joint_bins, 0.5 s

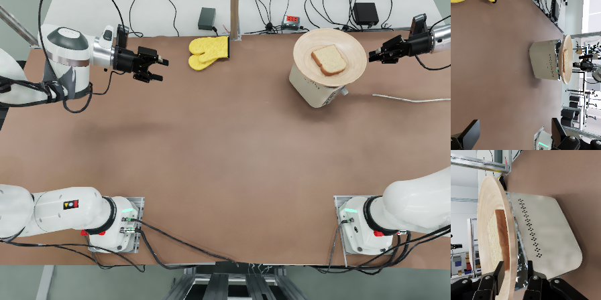R joints -17 30 -9 -97 59 91 -42, 617 -564 231, 10 86 -50, -4 -50 -86, 32. L joints 11 -2 -16 -132 -72 116 33, 502 267 303, 6 -86 -51, 4 -50 86, 88. Camera -23 27 935, 32 3 -95, 0 -100 -3

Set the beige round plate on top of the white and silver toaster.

120 127 126 141 125 113 135 204 128 128 128 128 128 128 128 254
